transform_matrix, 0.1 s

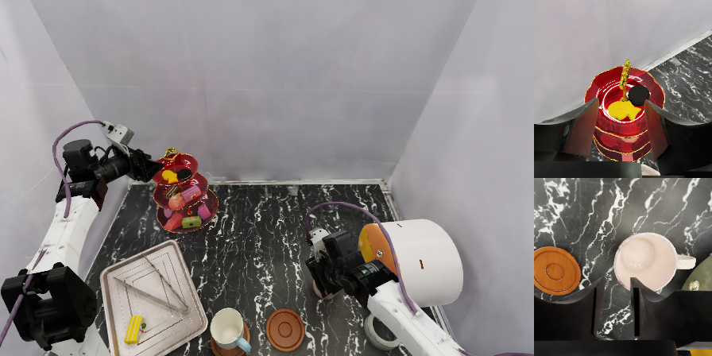R 265 -190 124, 49 24 -84, 49 -87 4, 32. L 550 311 325, 81 -57 -15, -57 -82 1, 57. Camera -52 -33 857, 70 0 -71, 0 -100 0
right matrix: 0.721 0.494 0.486 0.265 0.434 -0.868 0.240 -0.190 0.541 0.038 -0.840 0.124; gripper: 0.032
left matrix: 0.126 -0.574 0.809 0.550 -0.080 -0.818 -0.569 0.311 0.989 0.007 -0.149 0.325; gripper: 0.057

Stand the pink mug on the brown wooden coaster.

right matrix: 0.710 0.482 0.513 0.288 0.423 -0.875 0.236 -0.176 0.562 0.050 -0.825 0.091
left gripper: 0.056
